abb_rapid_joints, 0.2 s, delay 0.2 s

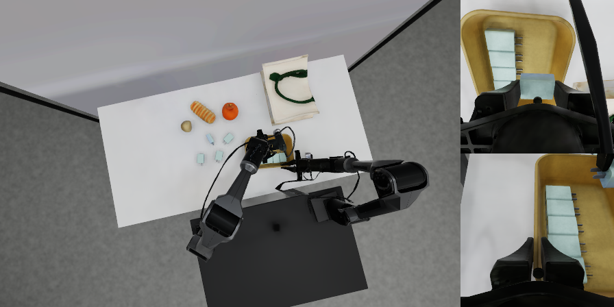R joints -5 121 -26 99 51 -3, 230 -127 63, 12 78 -61, 99 -11 5, 8. L joints -42 128 -95 -11 49 57, 343 -41 116, 7 -27 -96, 100 -2 8, 47. Camera 291 124 895, 6 -1 -100, -20 -98 -1
T_ROB_R: MoveAbsJ [-4.9,120.8,-26.0,99.0,51.3,-3.2], vmax, fine, tool0;
T_ROB_R: g_MoveTo 8.0;
T_ROB_L: MoveAbsJ [-42.2,127.9,-94.7,-11.5,49.1,57.0], vmax, fine, tool0;
T_ROB_L: g_MoveTo 47.4;

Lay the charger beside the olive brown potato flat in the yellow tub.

T_ROB_R: g_MoveTo 2.1;
T_ROB_L: MoveAbsJ [-49.6,136.5,-108.6,-8.8,52.9,51.9], vmax, fine, tool0;
T_ROB_L: g_MoveTo 41.0;
